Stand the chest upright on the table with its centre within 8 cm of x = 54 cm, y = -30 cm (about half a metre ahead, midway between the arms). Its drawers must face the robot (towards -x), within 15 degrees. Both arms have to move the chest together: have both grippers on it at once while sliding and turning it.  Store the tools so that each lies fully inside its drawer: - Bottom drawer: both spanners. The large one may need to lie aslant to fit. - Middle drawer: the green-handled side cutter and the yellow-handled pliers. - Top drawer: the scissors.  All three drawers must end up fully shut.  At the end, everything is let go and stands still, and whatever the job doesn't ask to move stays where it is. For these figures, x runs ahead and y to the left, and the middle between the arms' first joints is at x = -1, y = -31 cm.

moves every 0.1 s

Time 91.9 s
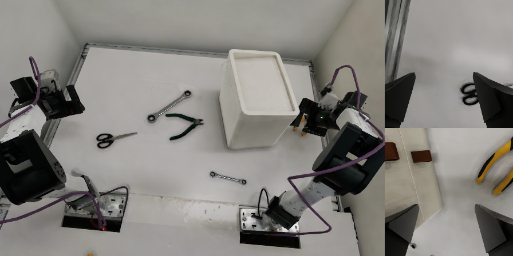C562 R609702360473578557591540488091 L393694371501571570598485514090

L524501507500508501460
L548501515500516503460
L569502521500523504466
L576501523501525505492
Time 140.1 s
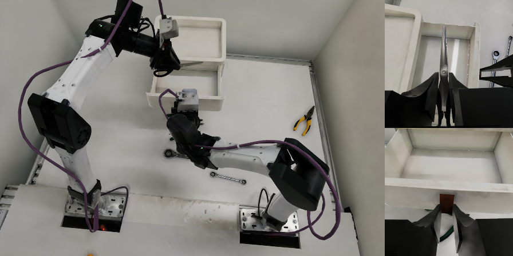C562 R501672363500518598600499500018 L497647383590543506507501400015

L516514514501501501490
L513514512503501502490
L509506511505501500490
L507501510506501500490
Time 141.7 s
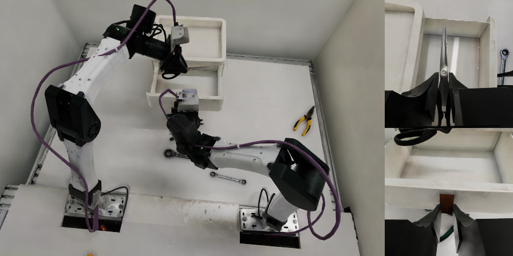C562 R501672363500518598600499500018 L502656388589546505505501400015

L499493497
L499494497
L499495497
L499497498
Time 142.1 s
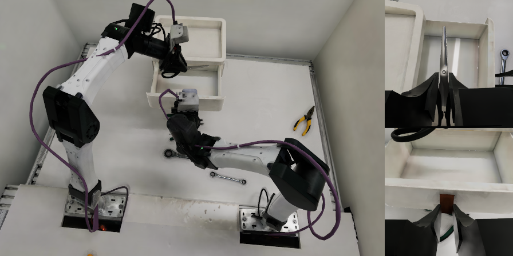C562 R501672363500518598600499500018 L502654387589545506505503400015

hold
L500503500
L500503500
L500503500
L500503500
L500503500
L500503500
L500503500
L500503500
L501516499498499503490
L502530499498498506490
L502542499497498509490
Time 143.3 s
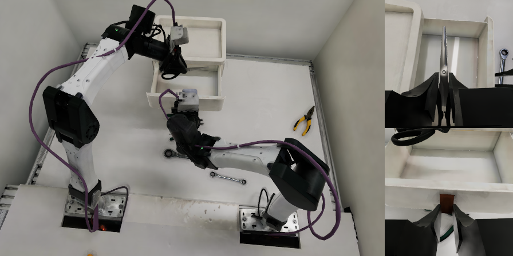C562 R501672363500518598600499500018 L502657386588546505505501400015

L503548500498497510490
L503546504501497511490
L502550506502496512490
L500543508503496511490
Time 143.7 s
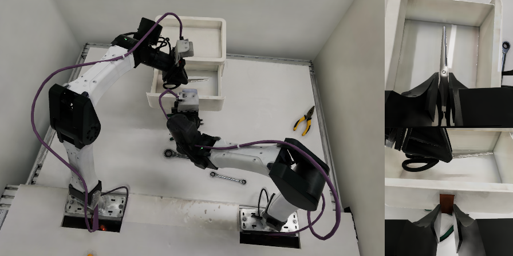C562 R501672363500518598600499500018 L503667384585553504506498400015

L500539508503497510490
L500532509502498508490
L500529509502498507490
L500528507502499506490
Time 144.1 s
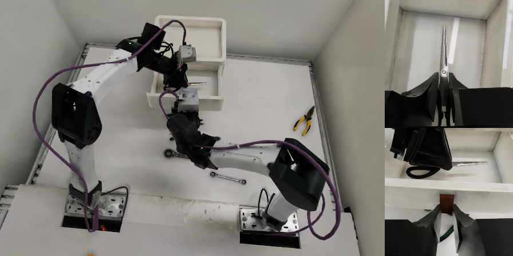C562 R501672363500518598600499500018 L503672385582557506508499400015

L499527506501499506490
L500523505501499506490
L500520505501500505490
L500519505502500505490
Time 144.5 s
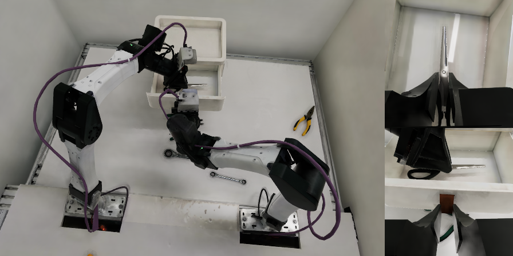C562 R501672363500518598600499500018 L503675385581558507509499400015

L500518505501500504490
L500517505501500504490
L500516504501500504490
L500512502501500503490
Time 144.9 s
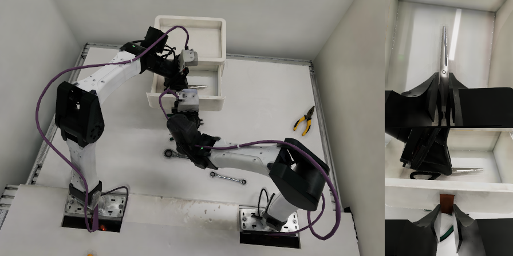C562 R501672363500518598600499500018 L503678386579560507509500400015

L499505500
hold
L499497500
L499497500
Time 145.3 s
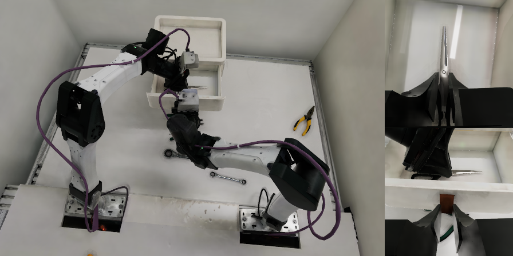C562 R501672363500518598600499500018 L503680387579561507509501400015

L499497499
L499498499
L499498499
L499498499
L499498499
L499498499
L499498499
L499498499499500500514
L499498499499500500512
L499497499500500500511
L499497499
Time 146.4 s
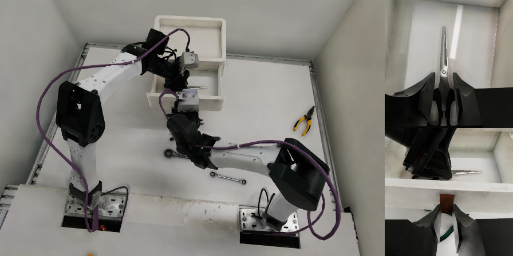C562 R501672363500518598600499500018 L503680386579561507509501400026

L500498499
L500498499
L500485500500500499500
L500473500500500497500
L501455501501500495500
L502441502502500493500
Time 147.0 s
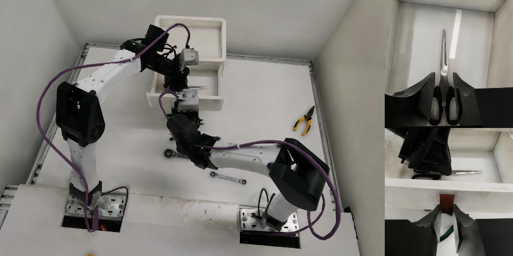C562 R501672363500518598600499500018 L503674387579561508509501400026

L495436500502498492500
L488438497500496491500
L470450497499489491500
L457458498500484490500
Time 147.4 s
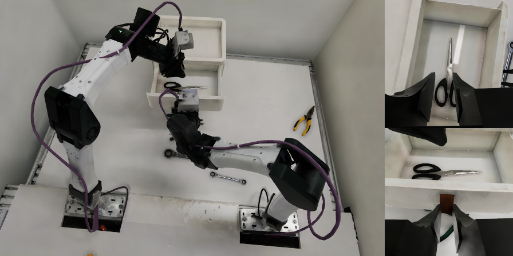C562 R501672363500518598600499500018 L499659387582556514515503401026

R500499519 L440469499501478489500
R500499538 L431476503503474488500
R499499556 L427482509505471487515
R497499566 L427484514507470487515
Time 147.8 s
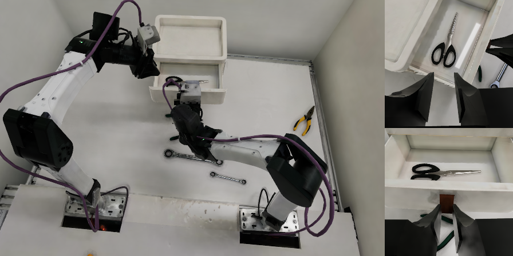C562 R504672373501519598600498499018 L475653385579549536541501409035

R494501567 L435495516509469488511
R492500565 L442503517510468489500
R491498559502498502490 L456522517512466490500
R491498554502498502490 L465533518513464490500
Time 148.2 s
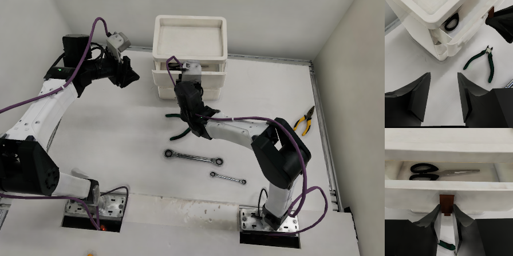C562 R505672391502519598600497498018 L458660385567542561567499426041

R492498544501498502490 L474545520516461491500
R492499536501498502490 L477547523518459491500
R492499527501498502490 L482538524520461492500
R492499521502498502490 L483527525522462492500
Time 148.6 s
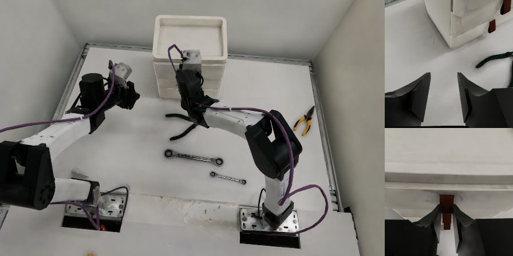C562 R505672400502519598600497498018 L453684383545538581587500452041

R492499515502498502490 L483510527521468493500
R492499512502498502490 L485503524519474494500
R491499510502498502525 L487489520516481494500
R491499510502498502525 L491482517514488495500
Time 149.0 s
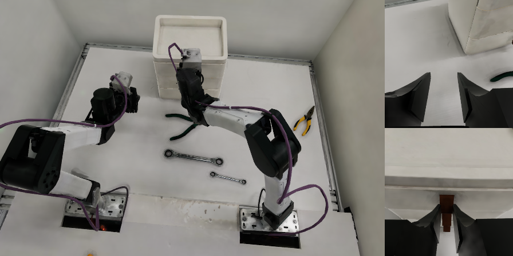C562 R505671402502518598600498498029 L450690387528528592596502471041

R491499509502498502523 L494483512510492496500
R493510506 L497489509507495497500
R494520503496498499500 L498495506504496498500
R495521502496498499500 L499497506503497498500
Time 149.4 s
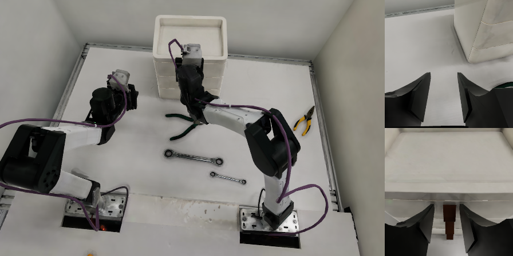C562 R504668404502514599600500498041 L449687389525522594597501475041

R497518501496499499500 L500498505503498498500
R498514500496499499500 L501499503
R500508499 L501498502
R500504483
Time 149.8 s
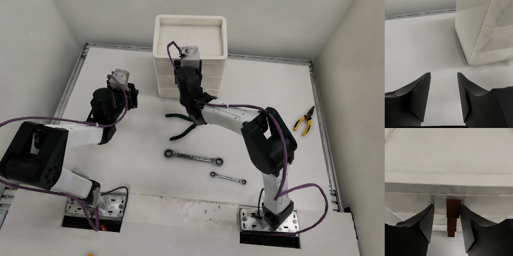C562 R503672404500517599600499500041 L450687390523519595597500476041

R501502467498499500500
R502502458497494498500 L500503499
R503495453497490498500 L500503498
R501481462498482498540 L500503499
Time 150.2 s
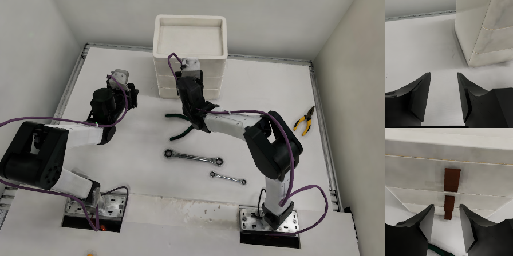C562 R504678395495523597600496506047 L450687390523519595597500476041

R502478470497475496540 L500502499
R503489476495469491536
R506501479494465486510
R507512480494463483506
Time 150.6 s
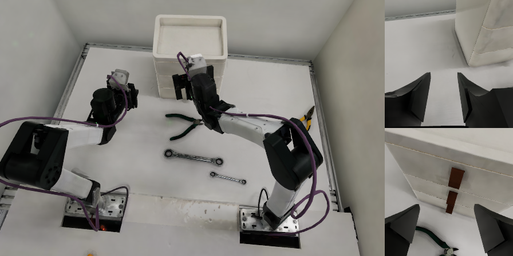C562 R505675391472528592595493531088 L450687390523519595597500476041

R504517476494460481500
R501516473495459481500
R500514472496458481500
R499511470497457482500
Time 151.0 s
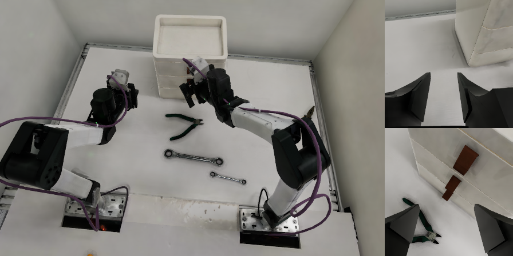C562 R509683388450543575577483561088 L450687390523519595597500476041

R500508471498457482500
R499504474499457483500
R499504476499457484500
R501514475497457483500
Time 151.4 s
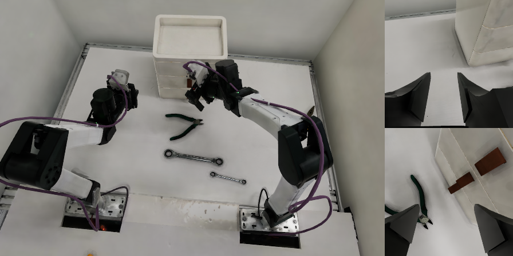C562 R509682385433552553547474584088 L449687390523519595597500476041

R503526472494457481500
R504535468491461482500
R504537465490465483500
R502540464489472487500
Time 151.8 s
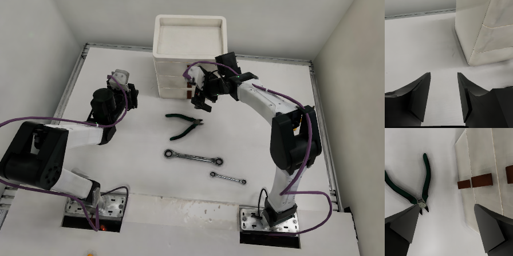C562 R511690383430566528514475596088 L449687390523520595597500476041

R500541464489478489500
R498540467489485492500
R495537471490490495500
R492527476492493497500
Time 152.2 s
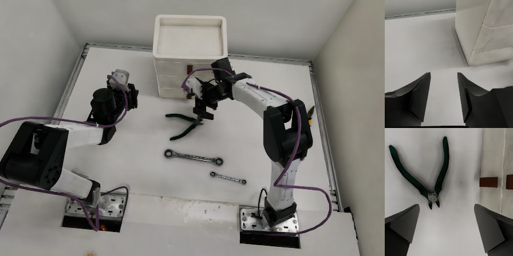C562 R512701378433573515502482598088 L449687390523520595597500476041

R491521477493495498500
R493516479494495499500
R495512481495496499500
R496510482496496499500
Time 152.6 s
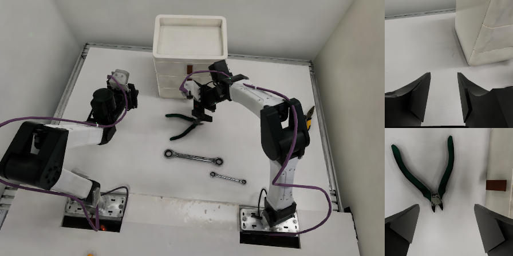C562 R511704377434574512501485599088 L449687390523520595597500476041

R496509482496496499500
R496509483496496499500
R496508483496496499500
R496507485496497500500
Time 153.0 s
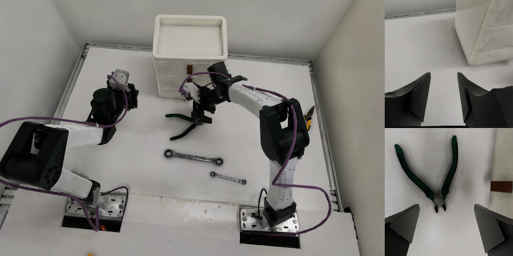C562 R510705375434575511500486599088 L449687390523520595597500476041

R497504488497497500500
R499502493
R500499497
R501499498
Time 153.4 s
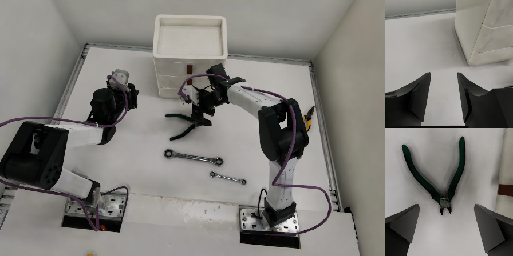C562 R509707373434575507497488599088 L449687390523520595597500476041

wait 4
R501498501
R500498501
R500498501
R500498501
R500498501
R497508501
R493517500
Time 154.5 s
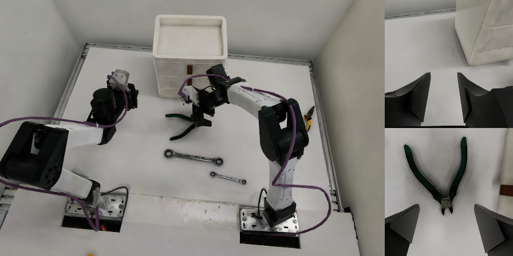C562 R509707372434575506497489599088 L449687390523520595597500476041

R490525500501499500500
R487532500
R487531502501499500500
R489527503
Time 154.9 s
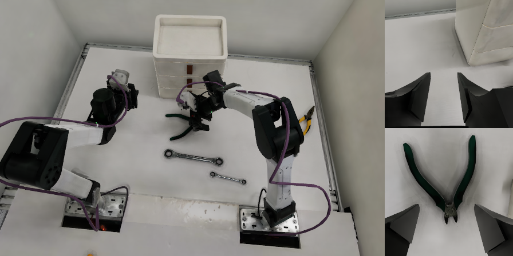C562 R507715370434575504495490599088 L449687390523520595597500476041

R492520505
R493516506
R494515505
R495516504501500500500
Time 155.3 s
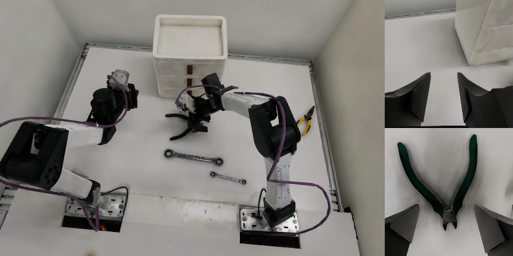C562 R506718371434575505494488599088 L449687390523520595597500476041

R496516502
R496515502
R496512502
R496509502
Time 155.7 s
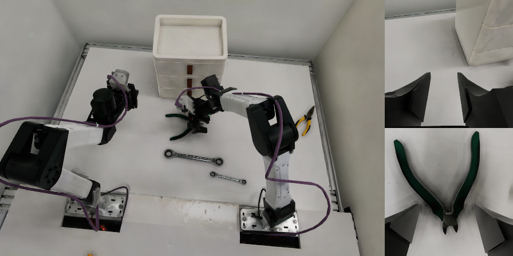C562 R506720371434575505494489599088 L449687390523520595597500476041

R496508501
R497507501
R497508501
R498507501
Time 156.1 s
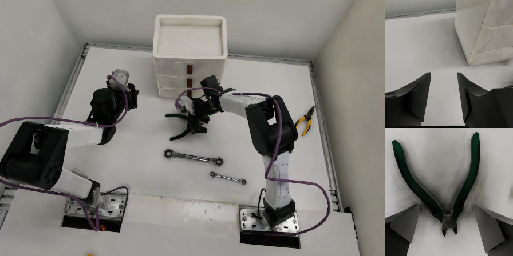C562 R505721372434575505494488599088 L449687390523520595597500476041

R499505501
R500503500
R500503500500501499460
R501503499500501499460
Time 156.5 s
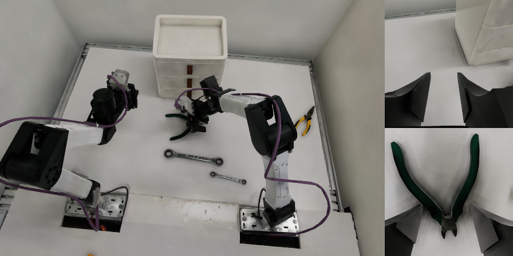C562 R505721372433574505494488599078 L449687390523520595597500476041

R501503500500501499460
R502502500499501499460
R503502499499500499460
R503502497498500499461
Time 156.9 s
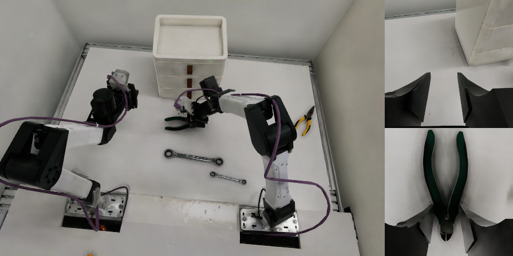C562 R504722372433574506495487599041 L449687390523520595597500476041

R503502497499500499461
R503502498499500499461
R503502497
R503502497
R503502498
R503502498
R508485498
R513468498
R522452500
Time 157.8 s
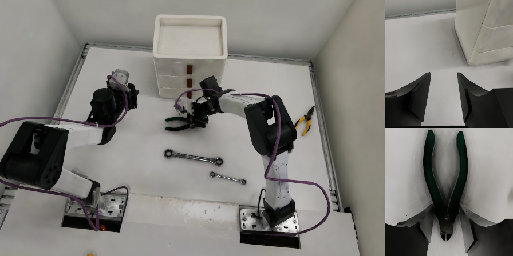C562 R505721371434575505494488599041 L449687390523520595597500476041

R528437503
R537424512503502503490 L524499499500498499500
R538413523509501507490 L547498497501496498500
R543409529513500509490 L568498496502494496500
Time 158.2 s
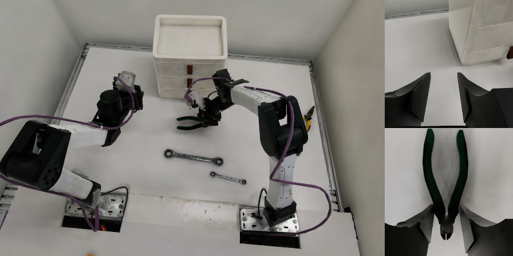C562 R519712370438579501497497600041 L459687388525520595597501474041

R546409528514499511490 L571496499502491495500
R547412525513498511490 L563494503503486494500
R548415520512497511490 L559490504504484493500
R547416518512496511490 L558491504504484493500
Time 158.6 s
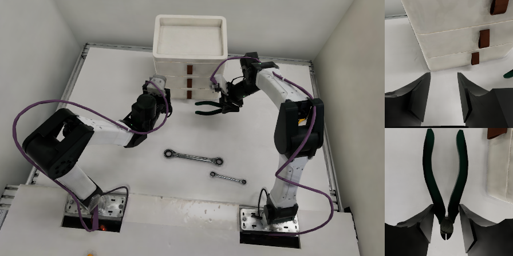C562 R536699377437577506501493600041 L481687385524518595597499476041

R546417516513496512490 L558494503503484494500
R540425511511496511490 L550500506502486497500
R534436508509496510490 L543506508500487500500
R521452504506496509490 L528513511498490503500
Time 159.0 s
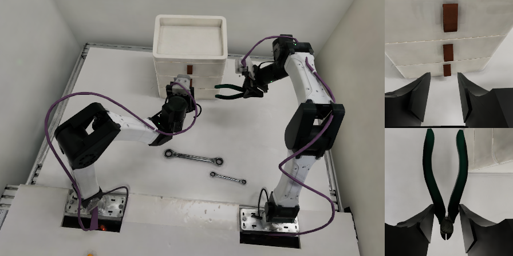C562 R555679383434574514503483599041 L502684387516512598599494485041

R511464501504495509490 L518517513497492505500
R501473498503496508490 L508518511496494506500
R496474500505497508490 L504517510496496507500
R494475501506498508490 L501513505497498506500
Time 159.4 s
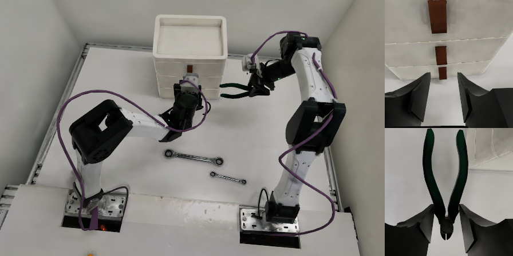C562 R558678382433573510500486599041 L506687390511514598599497489041

R493475504507499508490 L500510503498498504500
R494475506507499507490 L499509502498498503500
R494475507508500507490 L499508502498498503500
R494477506507500506490 L499508502498498503500
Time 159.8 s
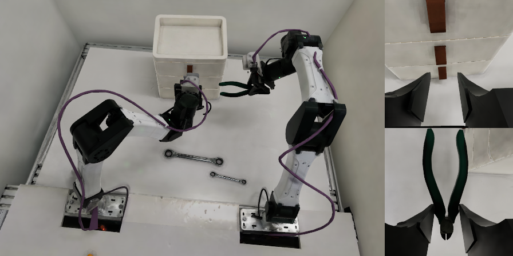C562 R557675382431572511499484599041 L506688390511515598599497489041

R495484504505500505490 L499508502498498503500
R497487502504500503490 L499507502499498503500
R499490502503500502490 L499505501
R500492500 L499502501
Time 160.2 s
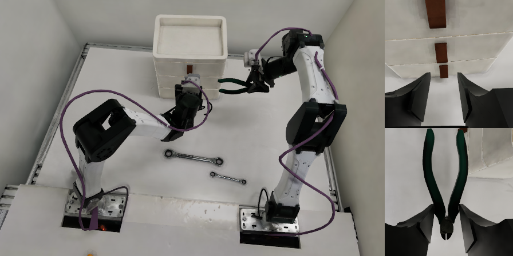C562 R556673383428568513500481598041 L506690390509516598600500491041

R500495499
R500496499 L501498500
R500497499
R501497499
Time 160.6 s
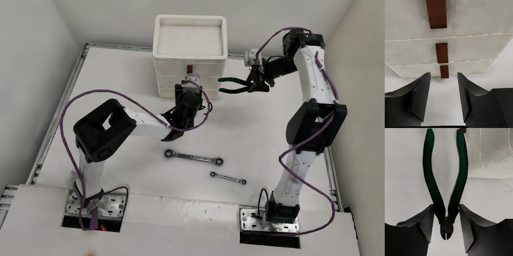C562 R556672383428568513500481598041 L506690391508516598600500491041

R501497499
R501497499
R500498499
hold
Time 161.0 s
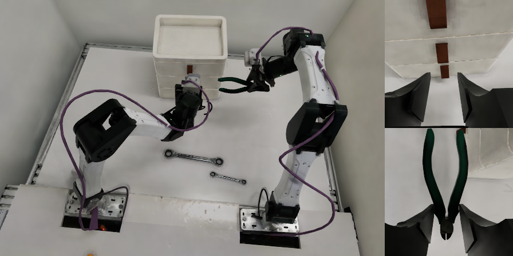C562 R556672383428568514500480598041 L506690391508516598600501491041

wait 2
R501502500
R501502500
R501502500 L500500510
R501502500 L499501520
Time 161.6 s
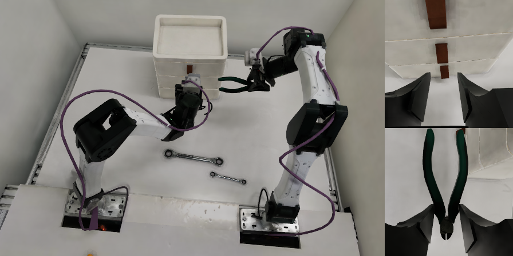C562 R556671383428568514500480598041 L506690391508516598600501491041

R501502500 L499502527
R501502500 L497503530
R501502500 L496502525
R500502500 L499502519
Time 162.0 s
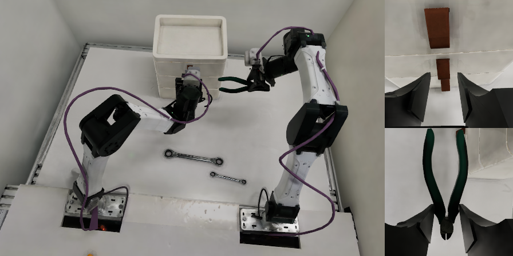C562 R556671383428568514500480598041 L505690399507515599600500493041

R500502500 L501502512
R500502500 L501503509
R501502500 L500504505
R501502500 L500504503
